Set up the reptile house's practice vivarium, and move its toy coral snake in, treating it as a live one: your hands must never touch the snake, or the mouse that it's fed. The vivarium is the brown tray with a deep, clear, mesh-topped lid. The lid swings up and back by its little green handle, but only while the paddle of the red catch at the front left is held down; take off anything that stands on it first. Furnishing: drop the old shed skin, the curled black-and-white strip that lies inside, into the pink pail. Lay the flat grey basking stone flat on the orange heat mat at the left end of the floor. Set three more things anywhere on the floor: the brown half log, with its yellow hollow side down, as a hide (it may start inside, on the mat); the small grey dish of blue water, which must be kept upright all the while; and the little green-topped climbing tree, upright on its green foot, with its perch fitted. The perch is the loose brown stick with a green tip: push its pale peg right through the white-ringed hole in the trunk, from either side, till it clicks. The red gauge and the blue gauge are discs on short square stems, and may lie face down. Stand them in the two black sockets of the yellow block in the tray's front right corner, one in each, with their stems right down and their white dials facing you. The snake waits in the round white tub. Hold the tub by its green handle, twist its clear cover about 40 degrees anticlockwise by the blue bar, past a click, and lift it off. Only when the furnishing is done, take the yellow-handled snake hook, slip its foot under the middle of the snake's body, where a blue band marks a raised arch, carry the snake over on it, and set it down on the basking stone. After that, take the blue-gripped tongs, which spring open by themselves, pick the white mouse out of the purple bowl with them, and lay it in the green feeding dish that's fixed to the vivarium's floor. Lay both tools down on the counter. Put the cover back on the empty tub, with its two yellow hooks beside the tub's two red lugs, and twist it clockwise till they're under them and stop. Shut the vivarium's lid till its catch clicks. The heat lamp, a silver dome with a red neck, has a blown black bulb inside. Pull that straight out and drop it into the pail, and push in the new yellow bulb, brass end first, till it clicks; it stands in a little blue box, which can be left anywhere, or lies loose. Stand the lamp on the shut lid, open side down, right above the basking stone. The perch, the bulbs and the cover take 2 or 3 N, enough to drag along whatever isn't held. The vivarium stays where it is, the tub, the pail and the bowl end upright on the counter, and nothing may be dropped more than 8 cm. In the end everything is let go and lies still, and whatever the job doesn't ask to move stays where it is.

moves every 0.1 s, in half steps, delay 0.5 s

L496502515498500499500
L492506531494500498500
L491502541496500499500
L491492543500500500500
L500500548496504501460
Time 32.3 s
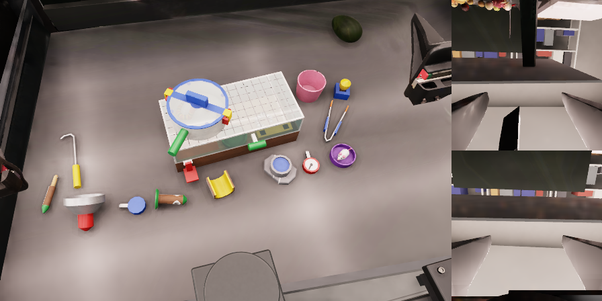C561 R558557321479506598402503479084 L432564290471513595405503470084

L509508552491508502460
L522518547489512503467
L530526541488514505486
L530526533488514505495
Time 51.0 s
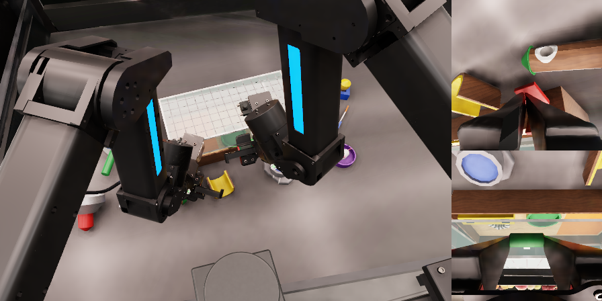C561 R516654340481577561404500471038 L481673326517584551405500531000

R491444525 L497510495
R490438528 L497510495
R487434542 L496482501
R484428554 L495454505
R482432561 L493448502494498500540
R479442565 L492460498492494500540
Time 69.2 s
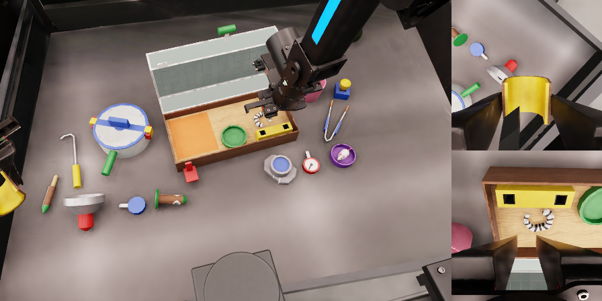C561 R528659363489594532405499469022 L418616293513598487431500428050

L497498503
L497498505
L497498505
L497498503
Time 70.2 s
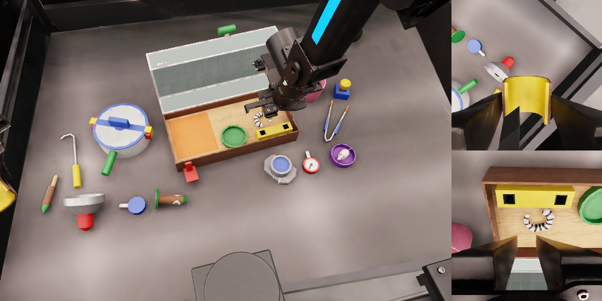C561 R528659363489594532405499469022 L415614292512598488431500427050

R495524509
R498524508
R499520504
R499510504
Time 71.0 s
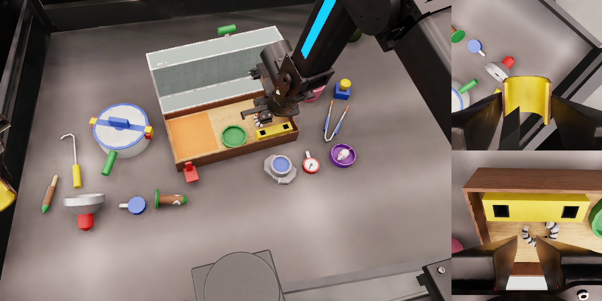C561 R526669366489594532405499469022 L415614293512599488431500428050

R503506497
R503506495
R503504495
R503492497
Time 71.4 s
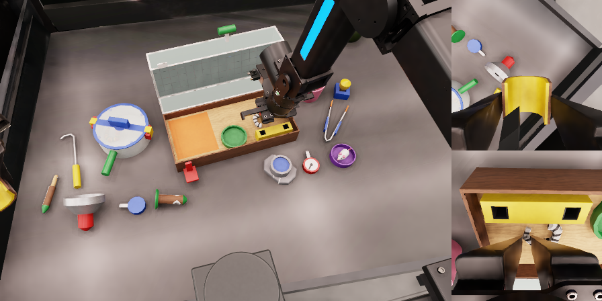C561 R526669367488594532405499469005 L415614293512599488431500428050

R503480497
R503458495
R497436505
R494450513
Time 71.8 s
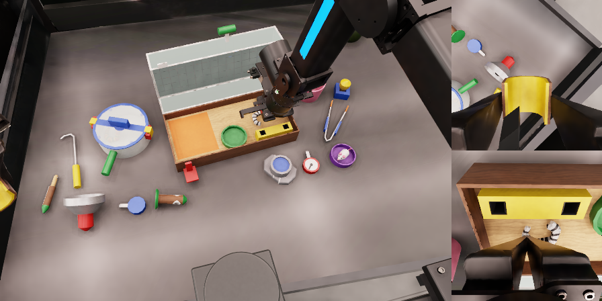C561 R526669367488594533405499470000 L415614293512599488431500428050

R495476509
R500492500
R499492504
R497490505
R496490507
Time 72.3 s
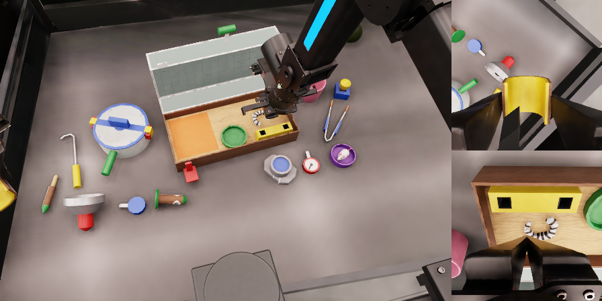C561 R526663366490594532405500470000 L415614293512599488431500428050

R497490505
R499494504
R499496502
R498500501
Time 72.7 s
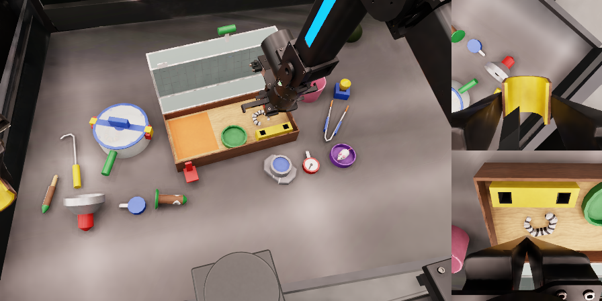C561 R526662366490594531405500470000 L415614293512599488431500428050

hold
R498500499499498502522
R498500501499498502522
R499500502502500501516
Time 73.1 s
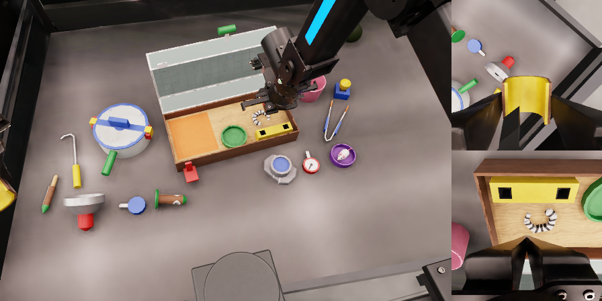C561 R526661366490594532405500470000 L415614293512599488431500428050

hold
hold
hold
hold
R503492488
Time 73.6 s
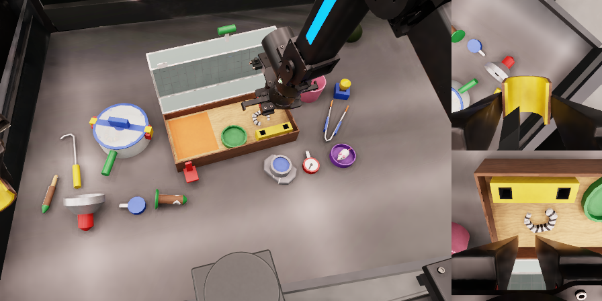C561 R526661366489594532405499470020 L415614293512599488431500428050

R505482481
R503484488
R498490501
hold
hold
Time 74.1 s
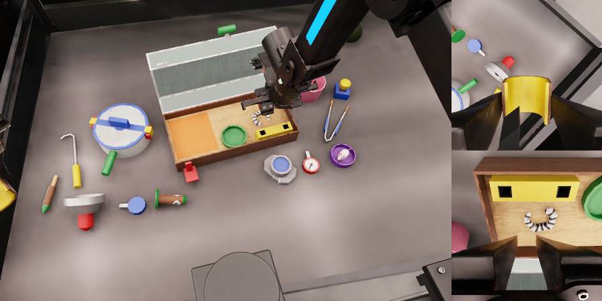C561 R526661366489594532405499470021 L415614293512599488431500428050

hold
hold
R473510501500506500500
R446522500499512502500
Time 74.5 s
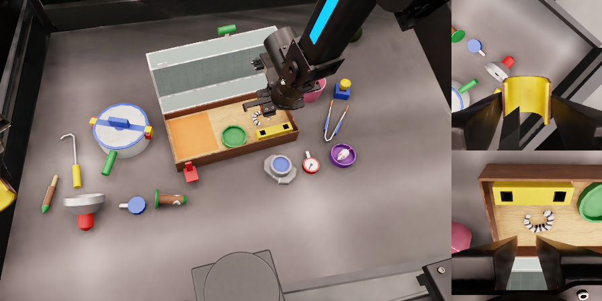C561 R527659364489594532405499470021 L415614293512599488431500428050

R452522493498512501500
R473532491496510499500
R487540503499510498500
R493542504499508498500
R499538498
R504528501
R506522502
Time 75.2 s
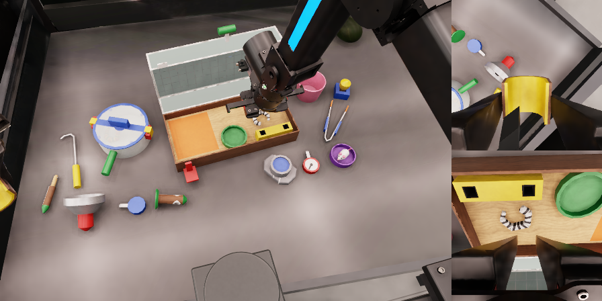C561 R518661364488594533404498472021 L415614293512599488431500428050

R506514500
R507510498
R506506500498502499479
R506506500498502499479
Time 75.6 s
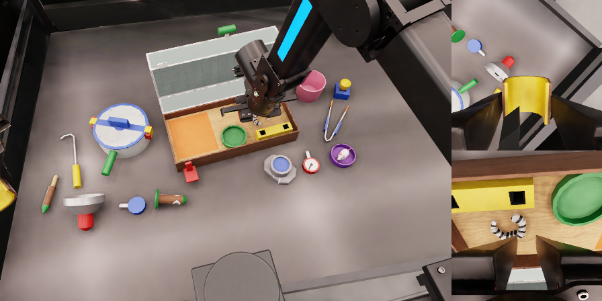C561 R516667365490594533403498477021 L415614293512599488431500428050

R507508498498500499490
R505508495
R505506495
R505506495
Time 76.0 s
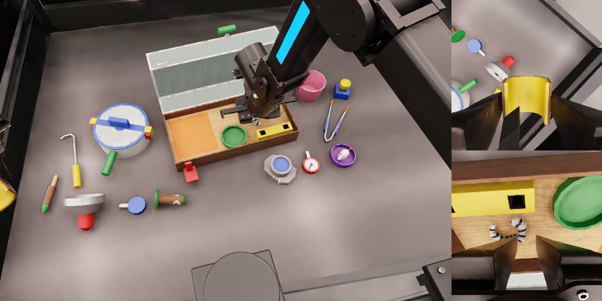C561 R516669366490594533403498477021 L415614293512599488431500428050

R505494495
R505480497
R505460495
R499440502
R491448512
R491472512
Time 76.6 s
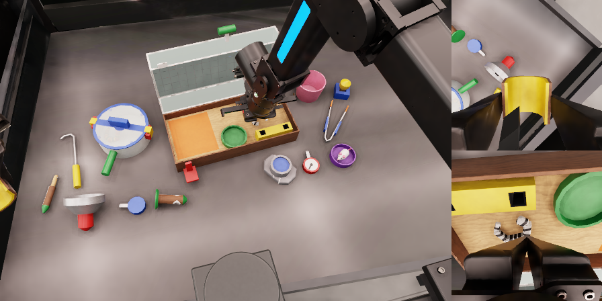C561 R516669366490594534403498477000 L415614293512599488431500428050

R497490503
R497490503
R495490505
R494488507
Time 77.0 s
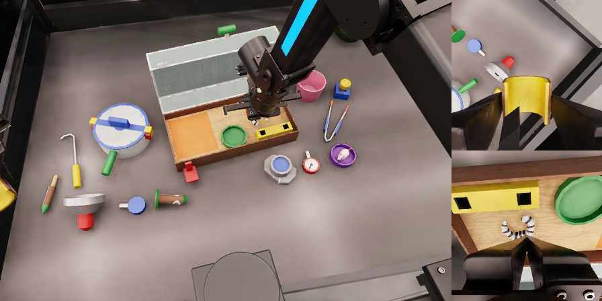C561 R518663365491594532403498478000 L415614293512599488431500428050

R494490507
R495492505
R497496503
R498498501
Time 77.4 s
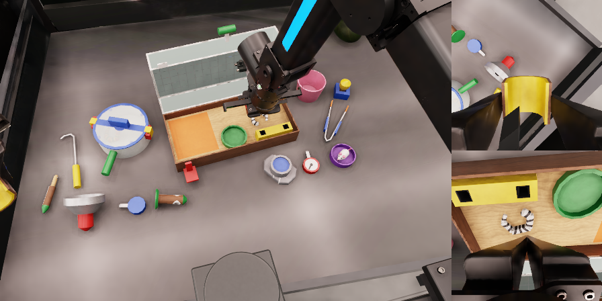C561 R517662364491594532403498478000 L415614293512599488431500428050

hold
hold
R499498502500500500522
R499500502500500500522
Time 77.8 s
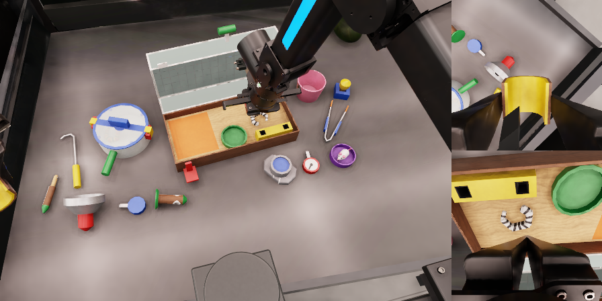C561 R517661365491594532403498477000 L415614293512599488431500428050

R500500500500500500516
hold
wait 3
R503492490
R505484481
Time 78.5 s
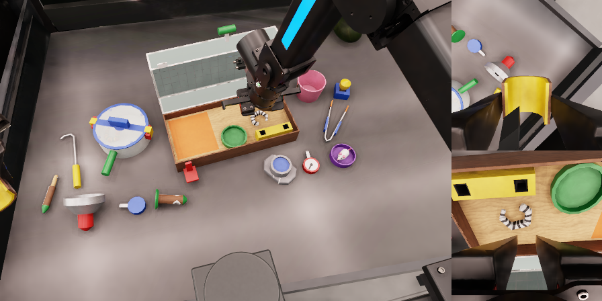C561 R517661365491594533403498477021 L415614293512599488431500428050

R502486486
R499494496
hold
hold
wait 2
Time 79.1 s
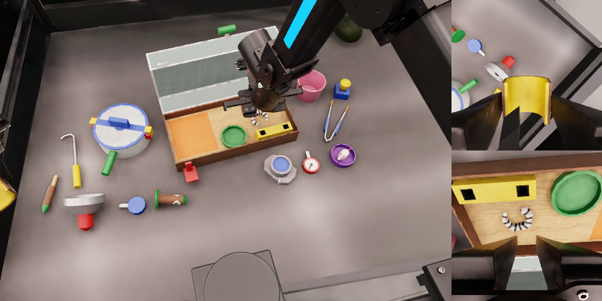C561 R517659363491594532403499477022 L415614293512599488431500428050

R494526507500506500500
R488550513500510500500
R492556508498508499500
R500546500
R502530501
R502524501
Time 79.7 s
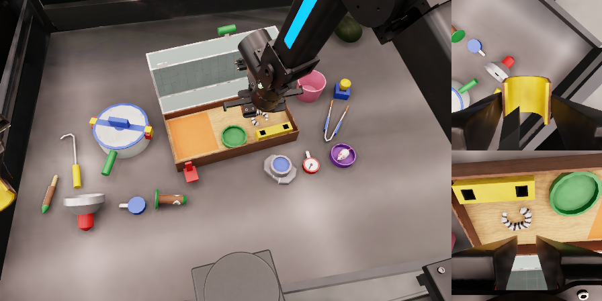C561 R517659363491594533403499477022 L415614293512599488431500428050

R504516501
R504510499
R504506499500500500479
R503506497498500499479
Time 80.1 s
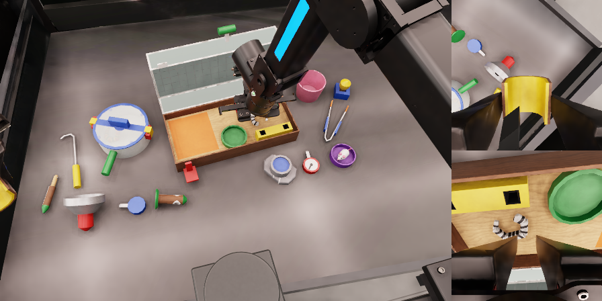C561 R515667365492594533402498480022 L415614293512599488431500428050

R503508497498500499490
R504508493
R503508495
R503508495
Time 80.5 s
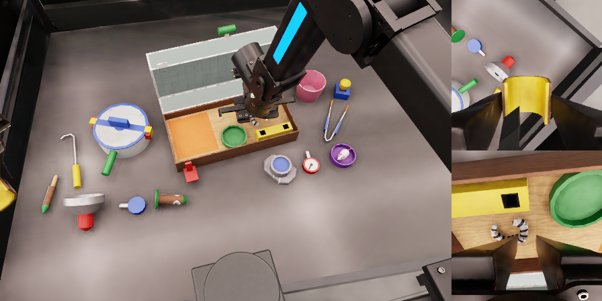C561 R515669366492594533402498480022 L415614293512599488431500428050

R503494495
R503482495
R504460493
R498440501
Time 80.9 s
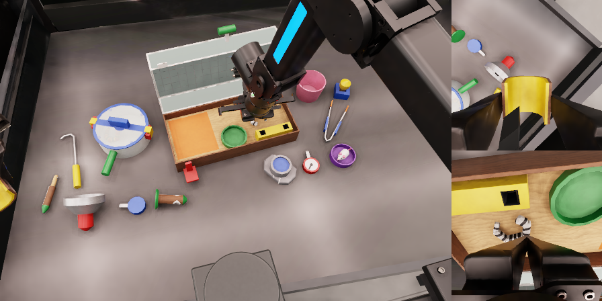C561 R515669366492594534402498481000 L415614293512599488431500428050

R491450512
R493474511
R498492501
R497490505
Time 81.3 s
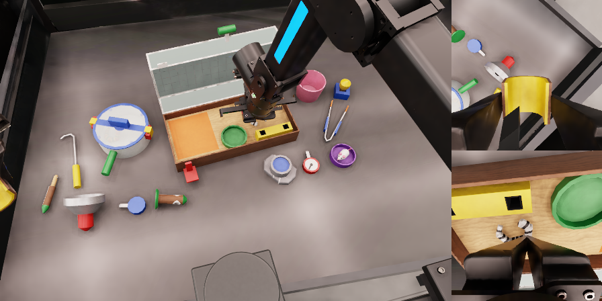C561 R517668364493594532402499481000 L415614293512599488431500428050

R497490505
R497492505
R497494505
R497496503
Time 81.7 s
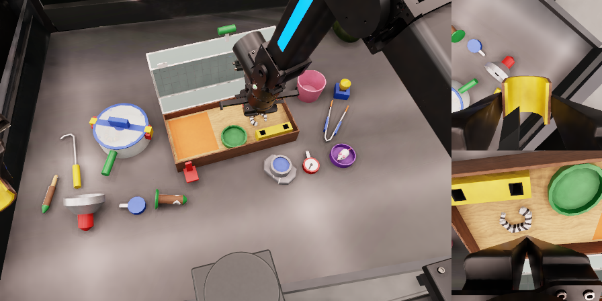C561 R516662365493594532402499481000 L415614293512599488431500428050

R497496503
R497496503
hold
hold
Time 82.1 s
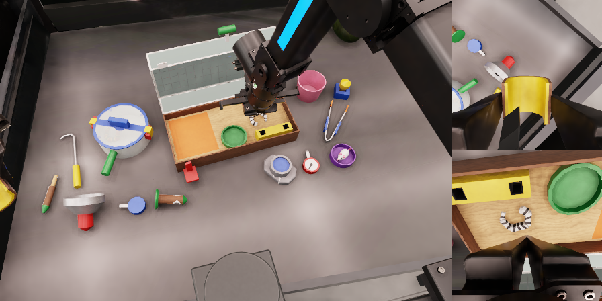C561 R516662365493594532402499481000 L415614293512599488431500428050

R500500500500500500522
R500500500500500500522
R500500500500500500516
hold
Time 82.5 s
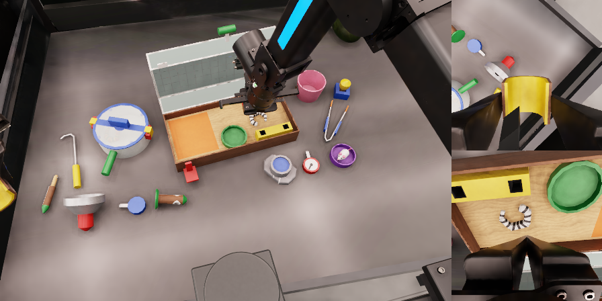C561 R516661365492594533402499481000 L415614293512599488431500428050

hold
hold
hold
R501492490
R503482482
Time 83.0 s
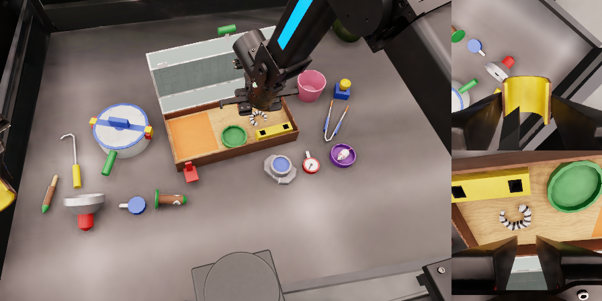C561 R516661365492594533402499481021 L415614293512599488431500428050

R502486486
R500496492
R502504494
R501504496
hold
R501502496
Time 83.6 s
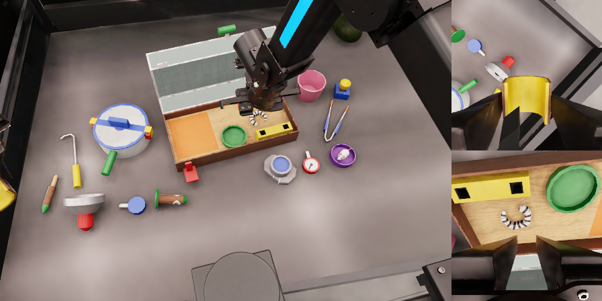C561 R516659364492594533402499480022 L415614293512599488431500428050

hold
hold
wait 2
R497526505
R493552512
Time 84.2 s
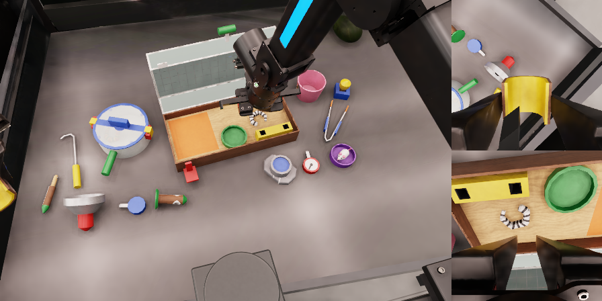C561 R516659363492594533402498480022 L415614293512599488431500428050

R496556507
R499544504
R498528508
R498520506
R502514501
R502508501
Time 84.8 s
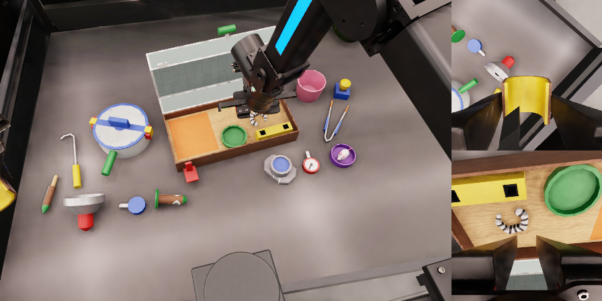C561 R515663365492594533402498480022 L415614293512599488431500428050

R502504501500502500478
R502504499500502500478
R502506499500500500490
R503506497500500500493
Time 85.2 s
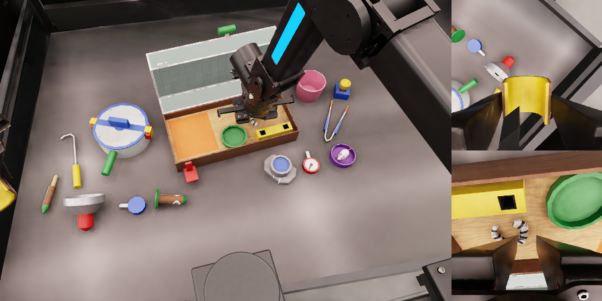C561 R515669365492594533402499480022 L415614293512599488431500428050

R503504497498500499493
R501504498498500499493
R501492496
R503480497
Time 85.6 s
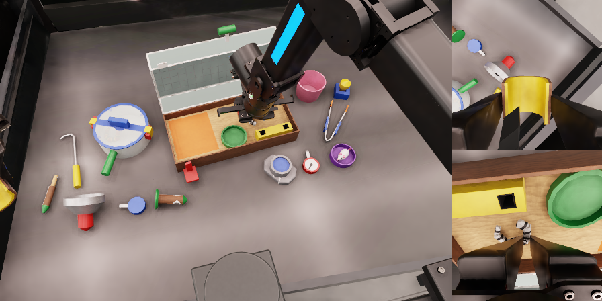C561 R515669366492594534402499481008 L415614293512599488431500428050

R503458497
R497438503
R493450511
R496476507
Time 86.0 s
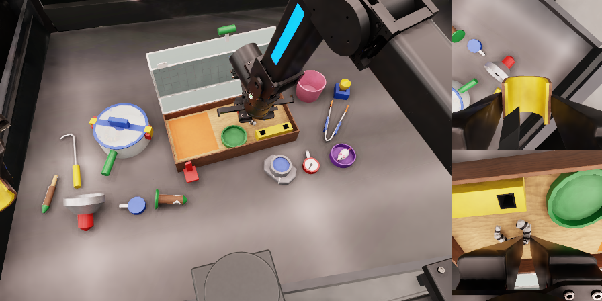C561 R515669366492594534402499481008 L415614293512599488431500428050

R501494498
R500494500
R499494502
R499494504
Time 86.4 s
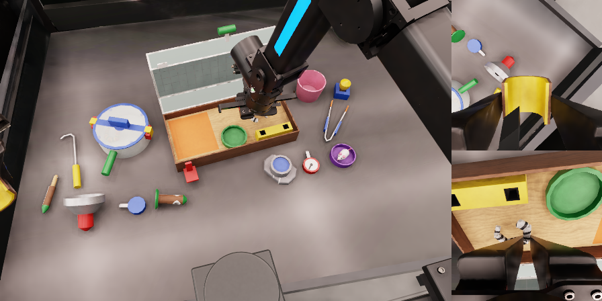C561 R515663365493594533402499481008 L415614293512599488431500428050

R499494504
R498496501
hold
hold
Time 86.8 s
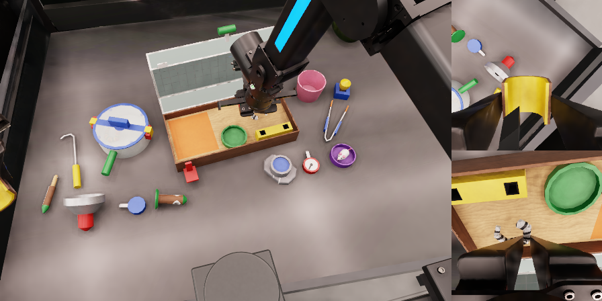C561 R515662365493594533402499481008 L415614293512599488431500428050

hold
R518478488506500502493 L522506512508504492490
R533456478510498503493 L543510524516510486490
R535450485512498503493 L553512527519512482490
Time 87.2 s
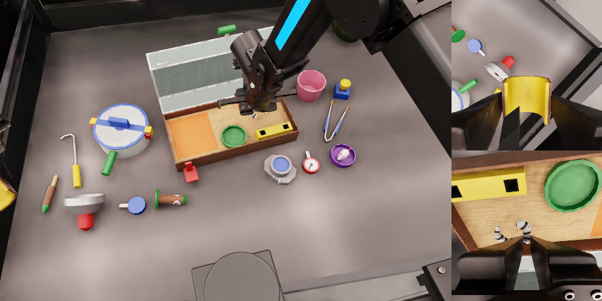C561 R515661365493594533402499481008 L415614293512599488431500428050

R541452501517498505493 L553512527521512483490
R553456504520498503493 L554514529523512483490
R553462510520498503493 L550512528523512483490
R552472529522496504493 L552510530523514483490
R555482542525496507493 L552512530523514483490
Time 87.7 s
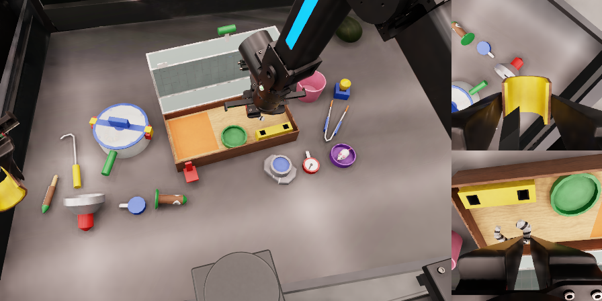C561 R519657361492594534402499481008 L419615295516598493429507430050

R555488544526496505493 L552512529523514483490
R549496550526494505493 L552512529524512481490
R545506556524494504493 L556514530524514481490
R543508555522496504493 L554512529524514481490
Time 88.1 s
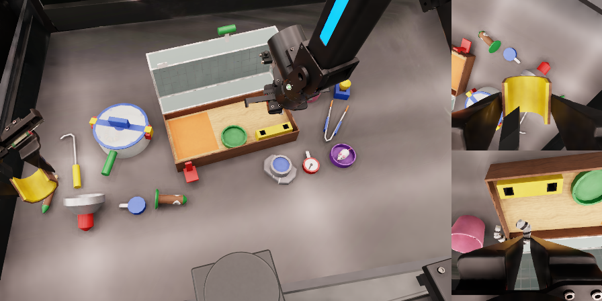C561 R529649361490589544402499481008 L429618300526596504425523437050

R533510563520496503493 L555512527524514481490
R525518569517494505493 L555512527524514481490
R522520564514496504493 L555512527521514483490
R520530557512496503493 L560512531526514480490
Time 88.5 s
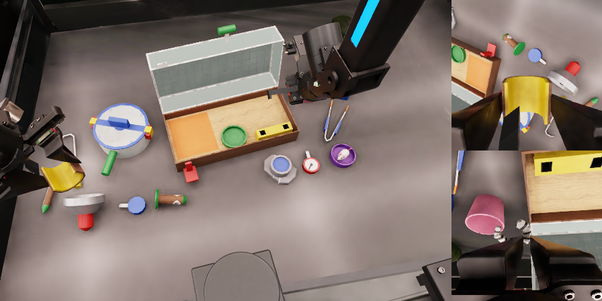C561 R540648369487582556402499479008 L438620305536592515424538447050

R514538556512496501493 L567514535529516477490
R509532536508496502493 L551510526521512483490
R503532513 L552508529523512483490
R497536505 L560510531526514480490
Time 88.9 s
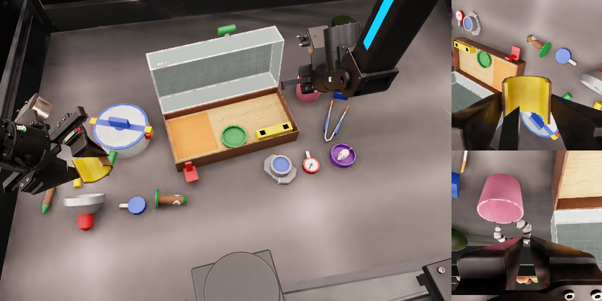C561 R547651381485575565402499478008 L448622310547585523425552460050

R498532499 L550508522522512481490
R500500500 L500500500500500500490
R500500500500500500500 L500500500500500500490
L504502499
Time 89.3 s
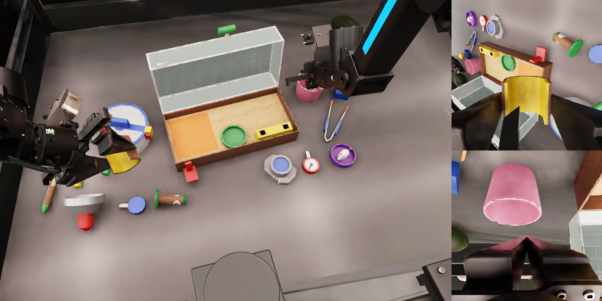C561 R550656390483571569403499477000 L458625315558576530428565474050

R501506498 L512502503503504495490
R501508496 L504498501
R501506498
R501506498 L502500499
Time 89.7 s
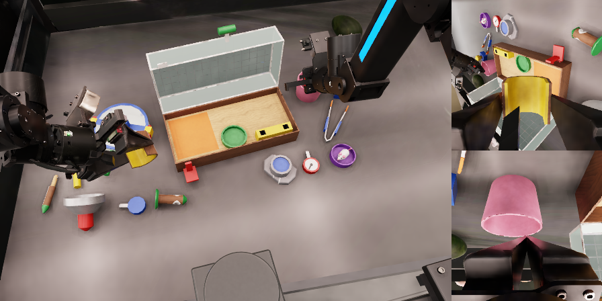C561 R550661390483571568403499476000 L464626318564570533431571483050

R501506498 L502500499
R501504498
hold
hold
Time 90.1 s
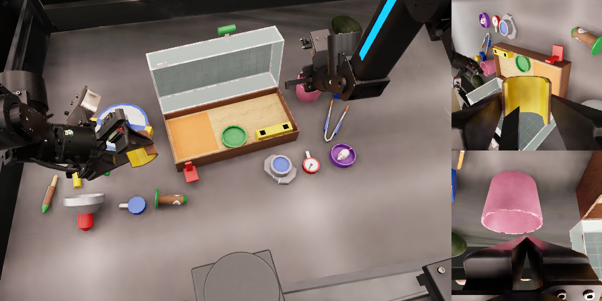C561 R550660390483571568403499476000 L464626318563570533431570483050

hold
hold
hold
hold
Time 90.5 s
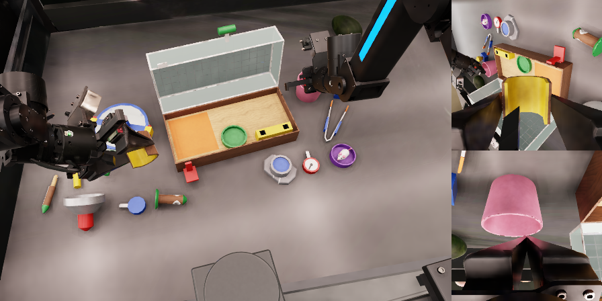C561 R550661390483571568403499476000 L464626318565569532432571484050

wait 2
R532478498
R563454498
R584436502
R586430504
R576436495
R574440493
R545462495
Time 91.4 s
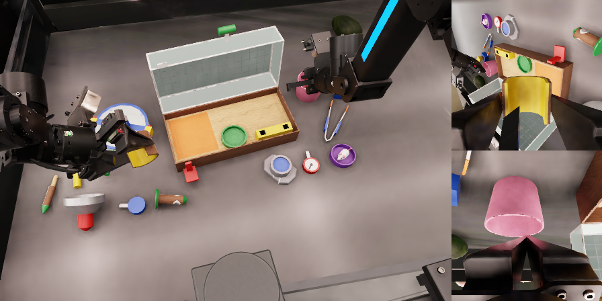C561 R551660389483572568403499476000 L464626318565569533432571484050

R514484495
R491500494
R493500496
R496496499
